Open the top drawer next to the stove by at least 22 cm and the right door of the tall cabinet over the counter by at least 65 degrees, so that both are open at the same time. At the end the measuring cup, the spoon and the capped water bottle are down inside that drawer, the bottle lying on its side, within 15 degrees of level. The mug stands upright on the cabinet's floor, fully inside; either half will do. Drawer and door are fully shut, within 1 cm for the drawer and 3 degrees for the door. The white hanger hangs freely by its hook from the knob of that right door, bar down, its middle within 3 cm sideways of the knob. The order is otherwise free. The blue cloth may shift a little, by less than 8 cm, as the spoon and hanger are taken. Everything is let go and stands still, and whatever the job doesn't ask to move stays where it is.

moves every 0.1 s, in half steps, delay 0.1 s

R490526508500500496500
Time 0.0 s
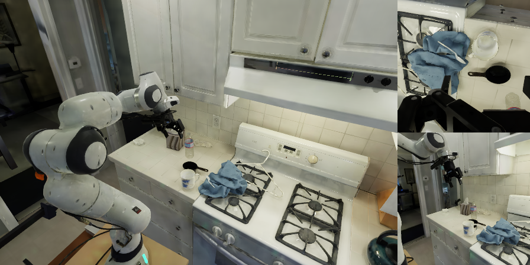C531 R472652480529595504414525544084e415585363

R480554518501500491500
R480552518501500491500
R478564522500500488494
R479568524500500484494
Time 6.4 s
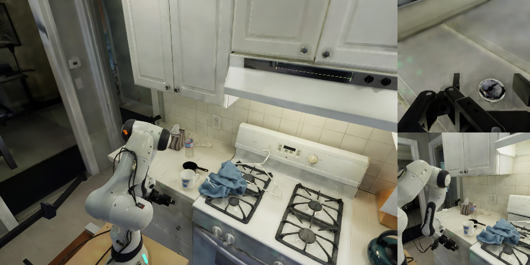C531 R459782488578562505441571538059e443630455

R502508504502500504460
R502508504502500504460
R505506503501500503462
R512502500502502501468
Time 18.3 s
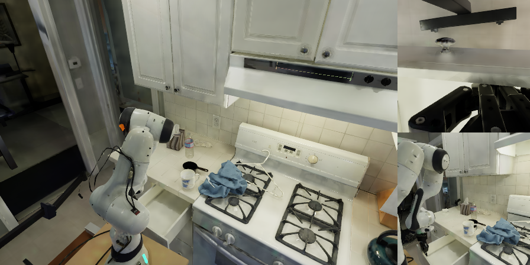C531 R411772451517597482419524553002e449607436

R521402519501504498499
R547378539504510498499
R578380553506522494514
R603390561507532488500
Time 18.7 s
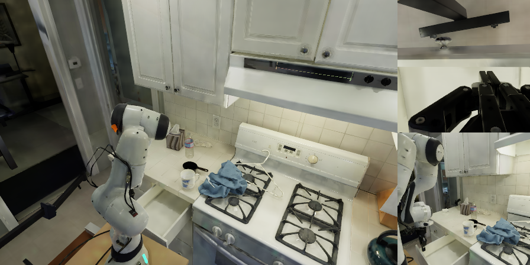C531 R409760454512597480423522559002e446598426

R610406561508538486505
R606414560506540485500
R599420561505542487500
R595420563505542487500
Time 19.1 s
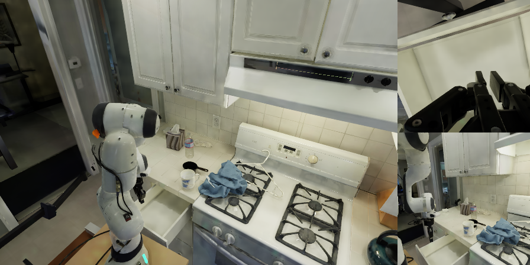C531 R421747463511598481440522577009e439588411

R589418569506544490506
R587418573505544491506
R585416572504544493508
R585418572504544493500
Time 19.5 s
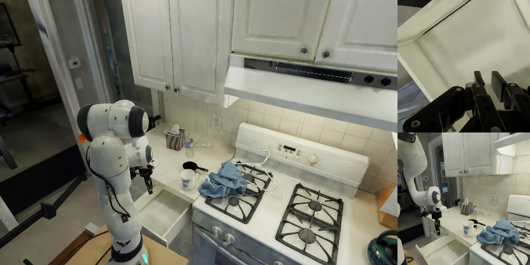C531 R433736472511598483462520590014e432585404

R589420566503548495506
R589424562503550495500
R588430555502550497505
R588434547502550497500
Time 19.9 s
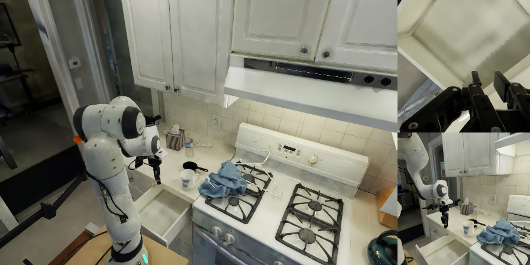C531 R445726481510598485486517598021e430584401

R568450534499538497500
R570454527499538497500
R576454524499540497500
R568462519498534499500
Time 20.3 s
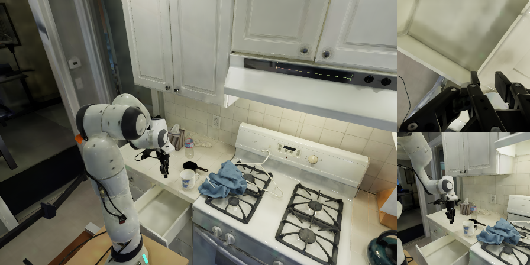C531 R455720486509599486507514599023e432584401

R579462516500536500500
R586464511500540500500
R578470509499534502500
R583472505499536502505
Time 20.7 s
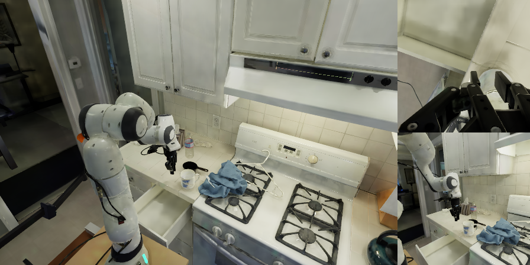C531 R465715489508599487525511596023e433584401

R590474502501538503505
R583480501501536503500
R589484495501536503500
R594488491500536504500
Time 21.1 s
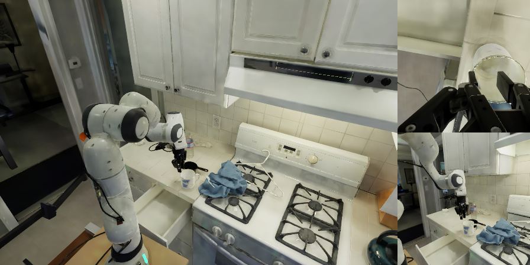C531 R477711489508599489542507591028e435584400

R592490490498536503500
R599492486500536504500
R602494484498536503500
R605496481499536502500
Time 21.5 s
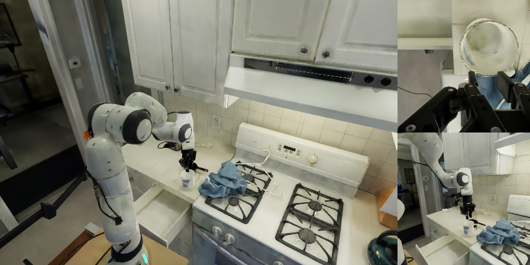C531 R489709487507599490557504582028e439585400

R608498478499536502500
R611498477499536502500
R612500476499534502500
R607508477498534499500
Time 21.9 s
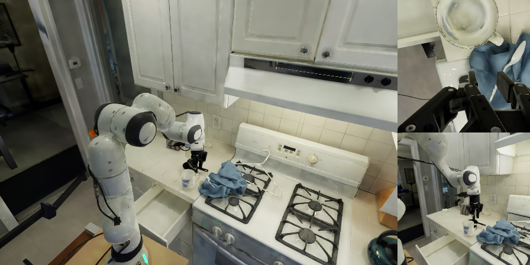C531 R502708484505600492571502570028e443585400

R597514478498532499500
R585520483497528501500
R574520486497524501500
R562518490497518501500
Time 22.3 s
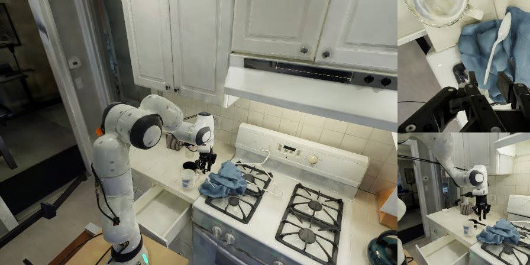C531 R512708481504600493582501558028e448586400

R549524492497514498500
R542528492497512498500
R537530492497510498500
R535532493498510499500
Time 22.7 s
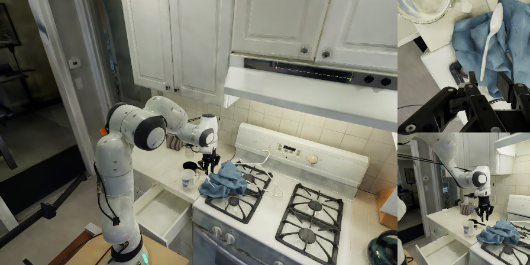C531 R516710480504600493586500551028e451587400

R536532491498508499500
R534532490497508498500
R532530489497508498500
R528526489496506500500
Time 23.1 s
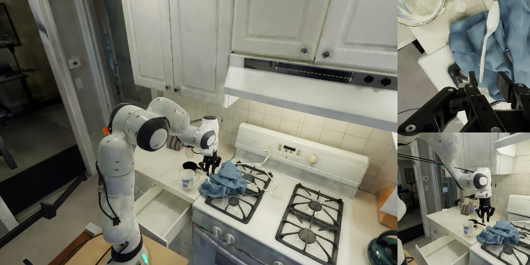C531 R517712480503600494588500548028e453588401

R527522490
R527518490
R526514492
R526514492
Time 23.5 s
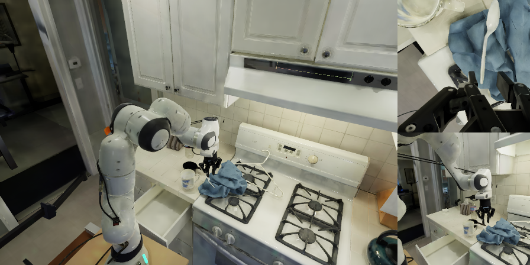C531 R517714480503600494589500546028e454588401

R526514492
R526514492
R526514492
R526514492
R524512495
R517508499
R512504500
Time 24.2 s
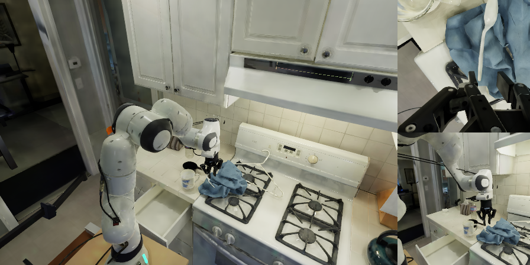C531 R519715479504600492589500546028e455589401

R507500500
R504498498
R504498498
R502498497
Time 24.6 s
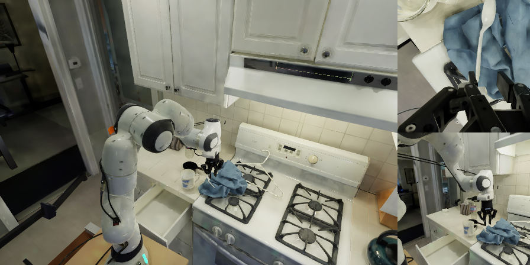C531 R520716479504600492589500546028e456590402

R502498497
R502498497
R502498497
R502498497
R502498497
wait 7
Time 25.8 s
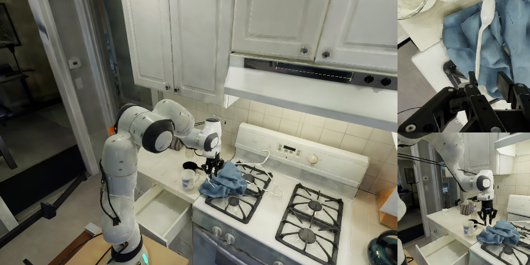C531 R521716479504600492589500546028e456590402

hold
hold
R499520497
R499542495500504500500
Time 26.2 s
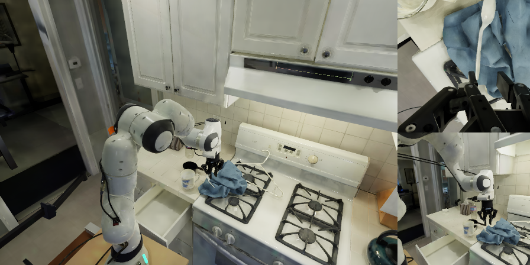C531 R521716479503600492589501546028e457590402

R499564490500506500500
R500578488503508499500
R502578489504508498500
R501574491505508499500
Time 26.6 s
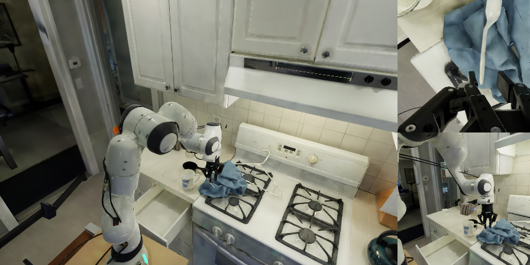C531 R520723477503599490590502543028e461592403

R499550497504504498500
R499528502
R497512505
R499504506505500496500
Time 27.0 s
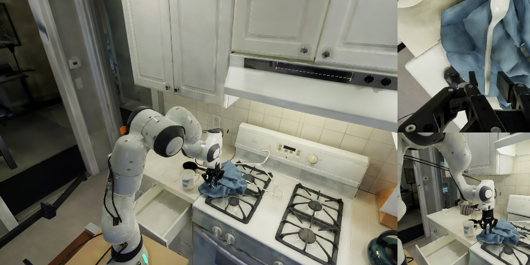C531 R521730476501599490591503541028e465594404

R499502506505500496472
R500502504505500496472
R498502503505500496474
R498502503504500498483
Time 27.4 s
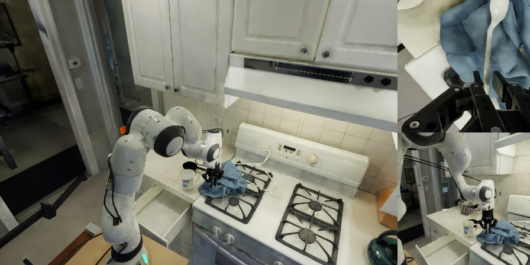C531 R521730476502600490591502541013e465594404

R499502502502500497491
R499502502502500497494
R499502502502500497494
R499502502502500497494
hold
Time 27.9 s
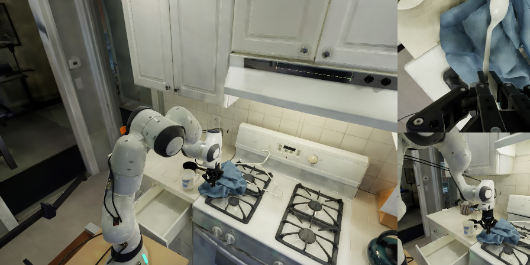C531 R521730476502600490591502541006e465594404

hold
hold
R497500498
R496476495
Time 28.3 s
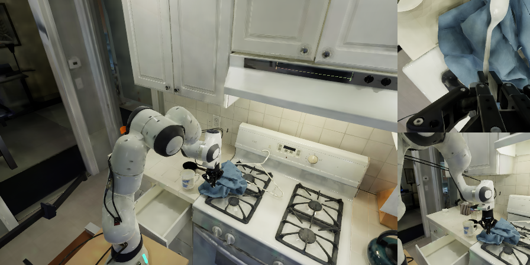C531 R521731477503600491591501541006e464594405

R497452494
R494422490
R487400483
R477402480
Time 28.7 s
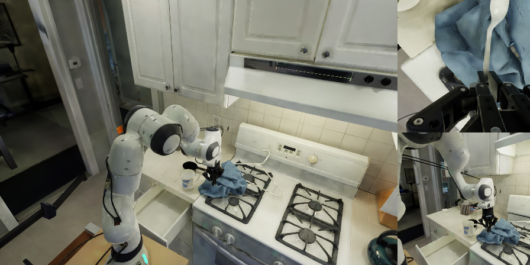C531 R522726477505600492592498540006e461592403

R474412478
R475444480499496506494
R477470484500496507494
R479488488499496509494
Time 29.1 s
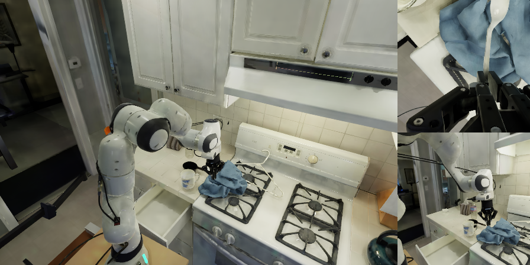C531 R522714476507599492592497540006e453588401

R482496492499496509494
R485496494499496509494
R486496496499496509494
R486494496499496509494
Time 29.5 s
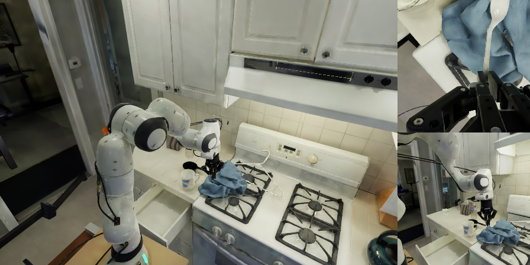C531 R521714475507599492592497540006e452588400

R486494496499496509494
R486494496499496509494
R486494496499496509494
R486494496499496509494
R490494497500498507494
R497494498
R500494500
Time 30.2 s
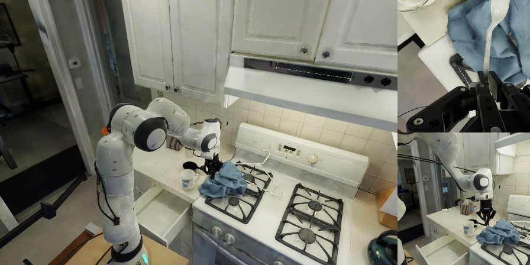C531 R519714474504600492591500540006e452587400

hold
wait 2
R481486489498496503494
R463474476497494505494
R443466464496490507494
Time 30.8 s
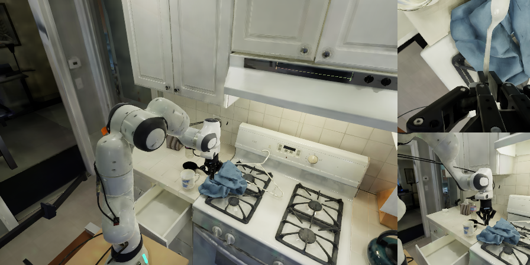C531 R518713474502600491591502541006e450587399

R428462453495488509494
R422462447493486508494
R417472444493484508494
R413482444493484508494
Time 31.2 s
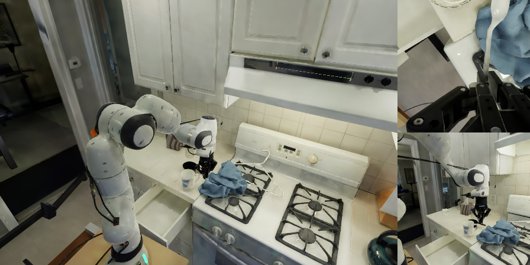C531 R508708469496599489588508547006e442585397

R412490445492484509494
R411504447492482509494
R412514453493480512494
R414522454493480512494
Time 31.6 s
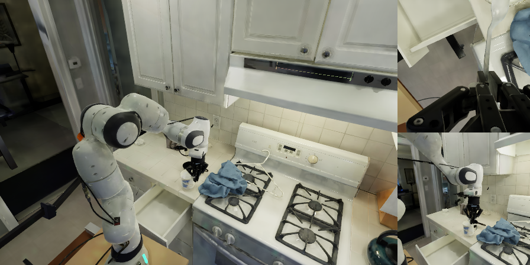C531 R495707461491598484583516554006e432583394

R418536458493480512494
R422546463493480512494
R426552468492480514494
R429560474492480514494
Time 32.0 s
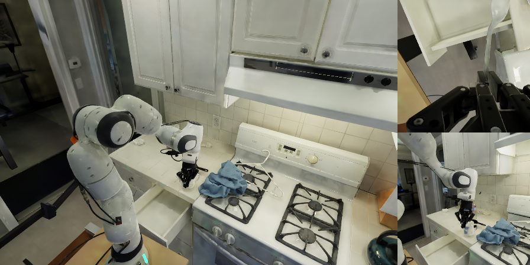C531 R482712455485596478575525561006e428583392

R435568480493480512494
R438576487494480515494
R441584493496482514494
R445588495496482514494
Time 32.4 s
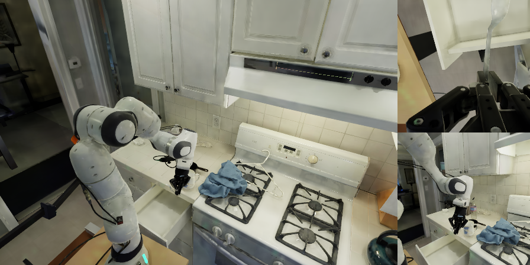C531 R472721450480594471567534566006e430583394

R446590496495480513494
R446592496495480513494
R449592495495478513494
R452594495494478510494
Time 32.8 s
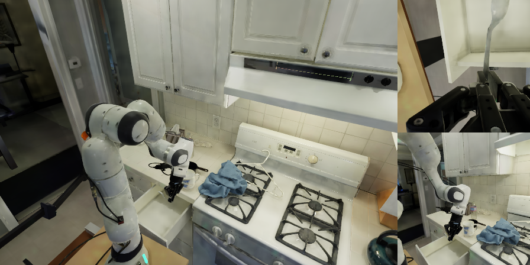C531 R462732448474591466558542570006e438585399

R456598492495480509494
R457600491495484509494
R458602489496486507494
R464606486495490504494
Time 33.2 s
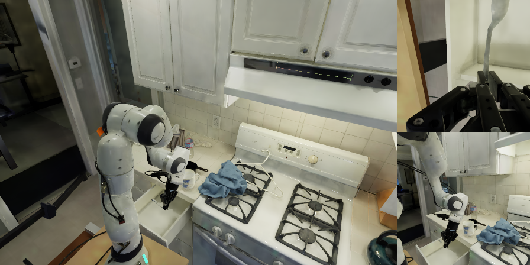C531 R455743445471588461547548574006e449588405

R471608483497494501494
R472610481498496499494
R476612479
R477614477
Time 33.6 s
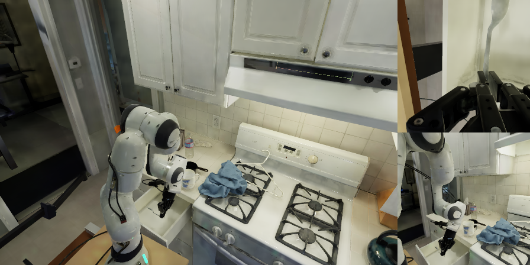C531 R450756442470586459543550575006e460595413

R478614475
R479610476
R481602477
R485592482
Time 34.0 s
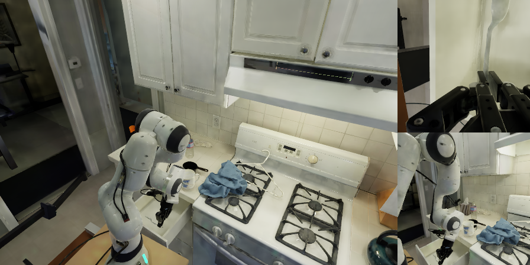C531 R446770437470586459542551575006e468604421

R490576489
R495566492
R497558494499500495494
R499552495499500495494
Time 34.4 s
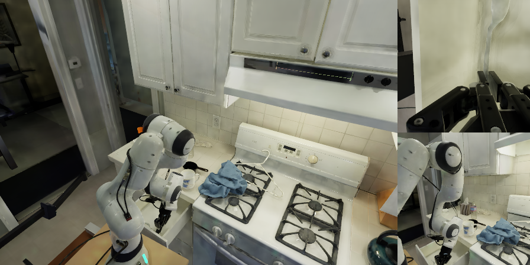C531 R444779435469586459542551575006e472612427

R499546495500498493494
R500540496500498493494
R499538495500498493494
R499536495500498493494
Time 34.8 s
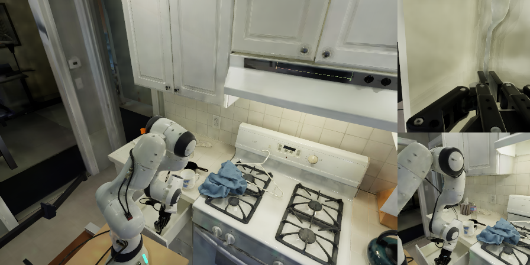C531 R444783434469586459542551575006e473615430

R499538495500500493494
R499538495500500493494
R500532496500500493494
R500528496501498494494
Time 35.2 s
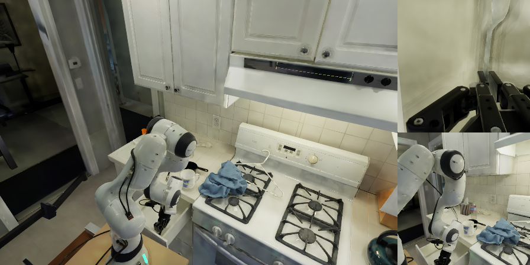C531 R443785433469586458543551574006e474617432

R502524497501498494514
R502520497501498494514
R504520498500498493514
R502518497500498493506
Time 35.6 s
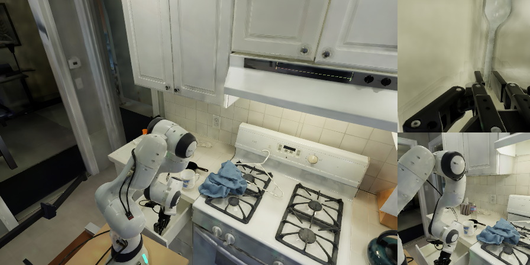C531 R443786433469586459542551575017e474618432

R502518497499498495500
R502518497499498495500
R503518495499498495500
R503518495499498495500
R503518495
R503518495499498495500
R503518495
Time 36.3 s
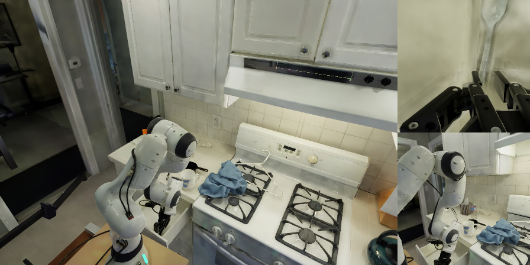C531 R443786434470586459542551575020e474619432

R500516496
R498512499
R499508502
R502504501
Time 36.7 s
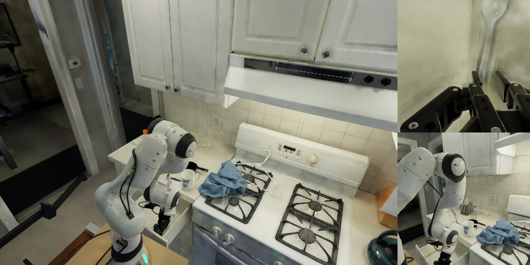C531 R443788433471586458543551575020e474620434

hold
hold
hold
hold
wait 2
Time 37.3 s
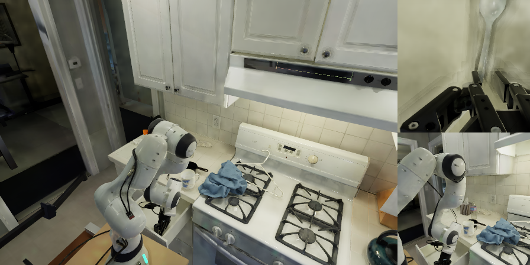C531 R444788433472586458543551575020e474620434

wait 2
R501470503
R505440508
R507394516502496501500
R511352521502490501500
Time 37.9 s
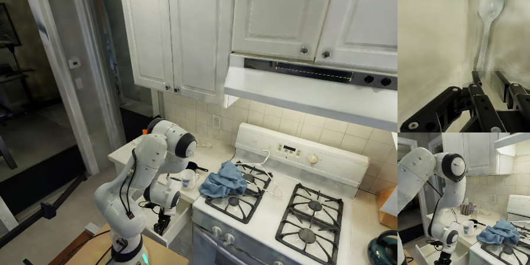C531 R444787434472587458543550575020e472618433

R514342520502476504500
R516346516504462505500
R512374512503452506500
R505398508505448508500
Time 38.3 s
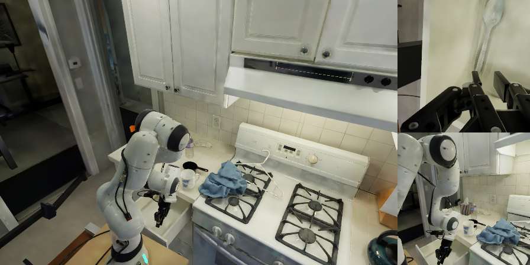C531 R445769440477588457533548581020e466604423

R500418507504448509500
R499428509504446509500
R501432510503446511505
R504432514504444509505
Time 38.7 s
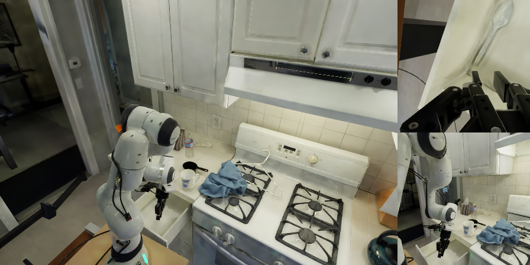C531 R445759444487589456510546588020e457596418

R505432515504444509506
R507430516505442508500
R509430517505442508500
R507430516503442506500
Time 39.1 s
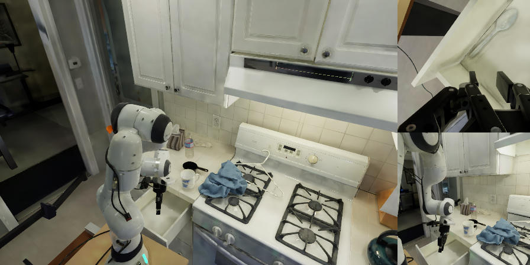C531 R445753448495590457484542589027e451592415

R508430514503442506500
R506430513503442506500
R505432515503442506500
R504432516503442506500
